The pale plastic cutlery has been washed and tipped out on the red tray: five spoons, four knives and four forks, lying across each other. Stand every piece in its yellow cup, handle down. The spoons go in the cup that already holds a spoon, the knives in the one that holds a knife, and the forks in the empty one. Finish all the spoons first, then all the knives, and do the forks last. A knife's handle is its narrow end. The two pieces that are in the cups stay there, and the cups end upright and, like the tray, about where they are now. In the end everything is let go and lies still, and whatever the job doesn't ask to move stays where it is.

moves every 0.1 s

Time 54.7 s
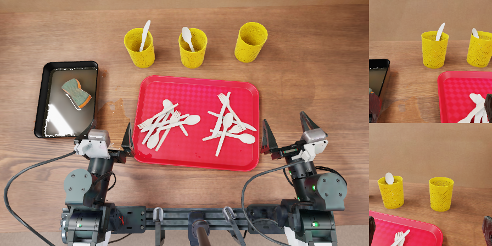C574 R561647296481499598598501519095 L450659296511514598599496490095

L506501502496503503461
L512502503493507505461
L519499505489511506482
L525486507490514505500
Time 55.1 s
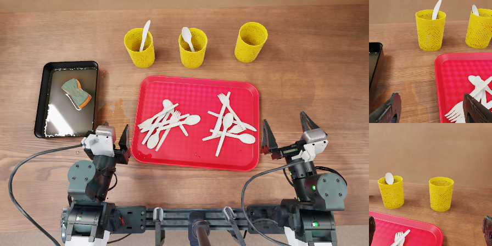C574 R561647296481499598598501519095 L452665297515529595599498485057

L531481509490517505500
L533484509488518505500
L534486509487518506500
L534485510488519506500
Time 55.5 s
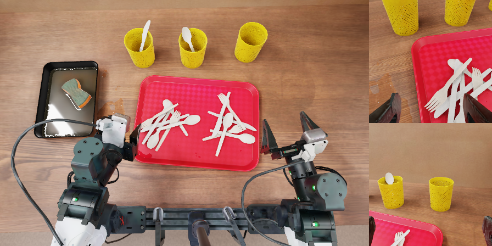C574 R561647296481499598598501519095 L461666298527550582595499469057

L534484511489519506500
L534485512489519506500
L535484512489519507500
L535484513490519507500
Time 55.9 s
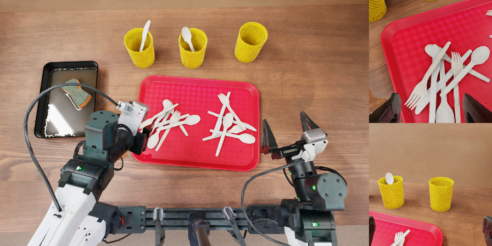C574 R561647296481499598598501519095 L470668300535570563588498453057

L535485513491519508500
L535485514491519508500
L535486514491519509500
L535487515492519509500
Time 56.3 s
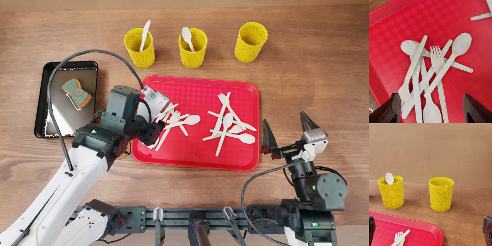C574 R561647296481499598598501519095 L480668302536584541578498438057

L535487515493518510500
L534489515493518511500
L533490517493518512500
L532491518494518512500
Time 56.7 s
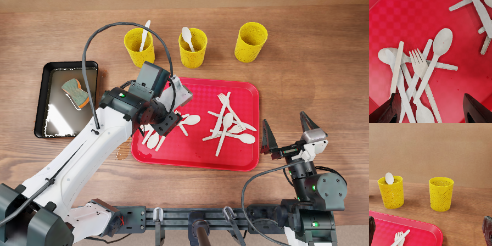C574 R561647296481499598598501519095 L488668304530593523567496426057

L533492518495518513500
L533493517495518514500
L533495517496518514500
L532496518496517514500
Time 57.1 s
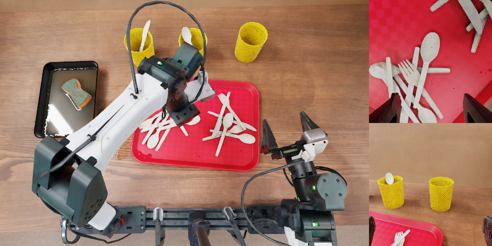C574 R561647296481499598598501519095 L498668307514599503551496414057

L531498518497517514500
L529499517499516513500
L521499514501512509500
L515502512502509506500
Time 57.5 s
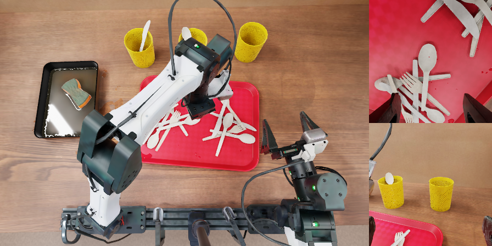C574 R561647296481499598598501519095 L506669310500600497538497408057

L511504510502507505500
L511506508501507505500
L510505505501505503500
L508504505501504501500
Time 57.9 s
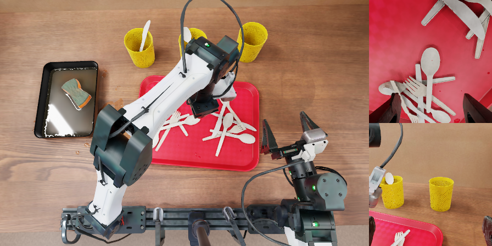C574 R561647296481499598598501519095 L507672311494600496534498406057

L506503505502502500500
L505505504
L504507503
L504510502
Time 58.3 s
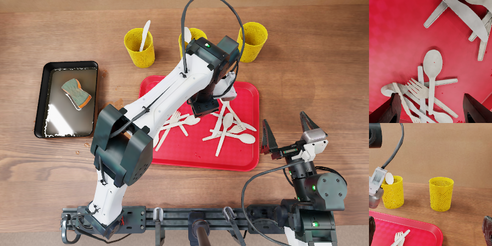C574 R561647296481499598598501519095 L507673312494600497533499406057

L502509499
L502506499
L502505499
L503504500
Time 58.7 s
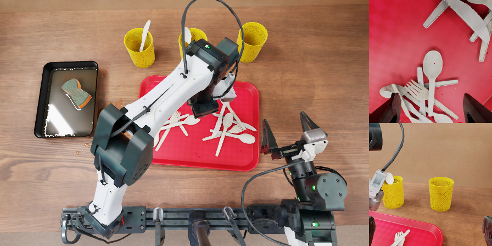C574 R561647296481499598598501519095 L507674312494600497533499406057

L503504500
L503503500
L503503500
L502503499
L502503500
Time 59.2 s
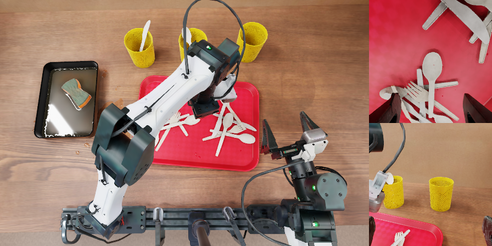C574 R561647296481499598598501519095 L508674312494600497532499405057

hold
hold
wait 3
L498507500499501502500
L497515499499502504500
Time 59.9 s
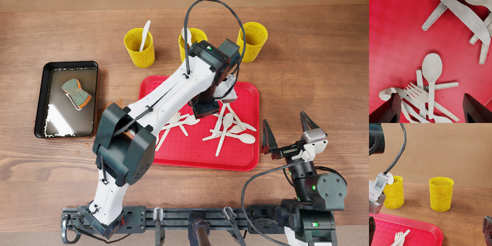C574 R561647296481499598598501519095 L508675312493600497532499405057

L494526498498502507500
L492532496497502509500
L491534496497501508500
L491532497498501507500
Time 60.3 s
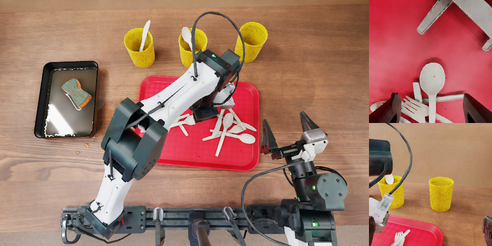C574 R561647296481499598598501519095 L507684312487599495530499405057

L492527497498500505500
L494523497499500503500
L496519498
L496515497
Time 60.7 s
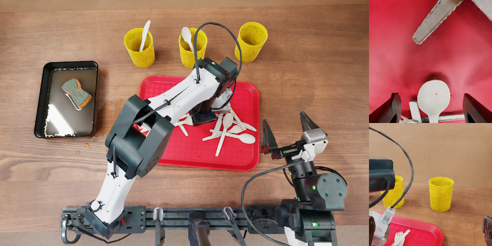C574 R561647296481499598598501519095 L506693311484598494530499405057

L496512498
L496510497
L497507498
L497505498
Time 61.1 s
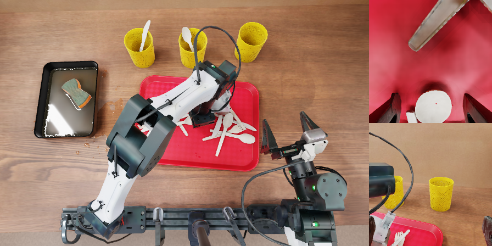C574 R561647296481499598598501519095 L506696311483598494530499405057

L497504499
L497503498
L497503498
L497503498
L497503498
L497503498
L497503498499500501460
L497503499499500501460
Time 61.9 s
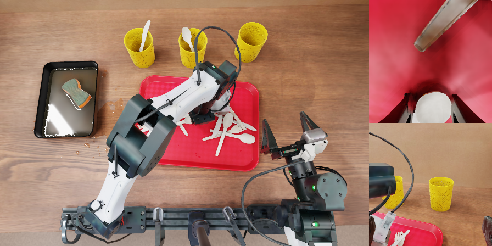C574 R561647296481499598598501519095 L505696312482598496529502404032

L498503496497500500466
L498503495497500500472
L499503496497500500472
L499502496497499499472
L502499500
L506495503
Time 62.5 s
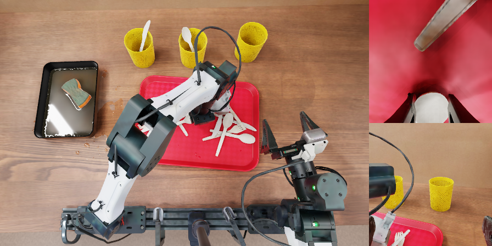C574 R561647296481499598598501519095 L505696312481598495529501404030

L508485505499500496490
L511477510502500493490
L509466509505500488490
L506455509508499484490
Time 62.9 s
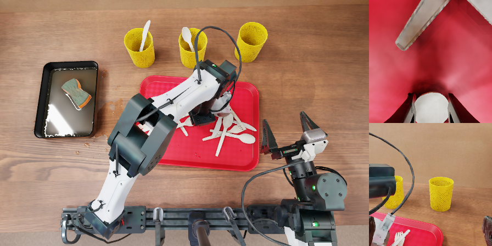C574 R561647296481499598598501519095 L506695309485598490528495404030

L502448507510499482490
L501445506511499482490
L502457507510499487490
L502470507507499492490
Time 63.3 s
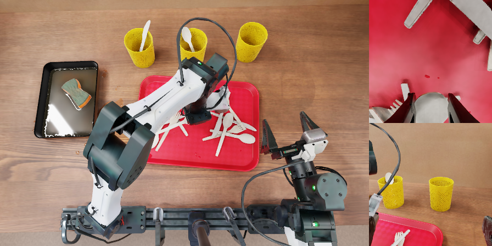C574 R561647296481499598598501519095 L505686309498600494528495404030

L502479508506499495490
L502480509506499496490
L501479511507499497490
L501478511507499497490
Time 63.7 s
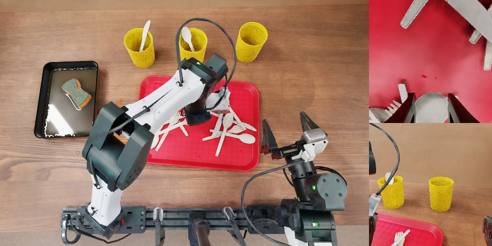C574 R561647296481499598598501519095 L505686308499600494528494404030

L502479511507499497490
L502483510506499498490
L502490508504499499490
L501495507503499499490
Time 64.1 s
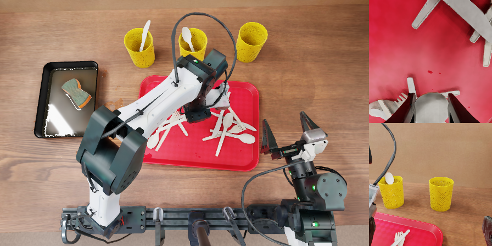C574 R561647296481499598598501519095 L505682310502600498528498404030

L501497505
L501497503
L501497501
L501498501
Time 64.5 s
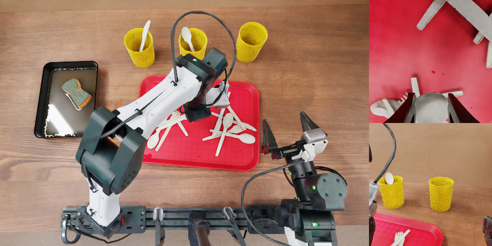C574 R561647296481499598598501519095 L505681311502600499529499404030

hold
hold
hold
L501494506501498498490
L502488511502495495490
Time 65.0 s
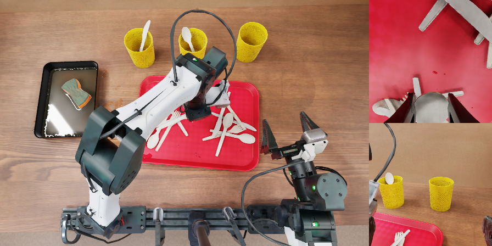C574 R561647296481499598598501519095 L506681311502600500529499404030

L502479520503492491490
L502474524503489487490
L504470527504487485490
L506469527504487484490
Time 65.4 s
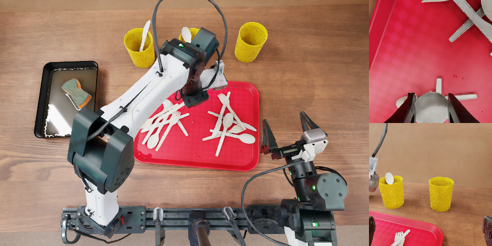C574 R561647296481499598598501519095 L505671321514599509540502408030

L507469527504487483490
L507470527504486483490
L507470526504486484490
L507469526505486484490
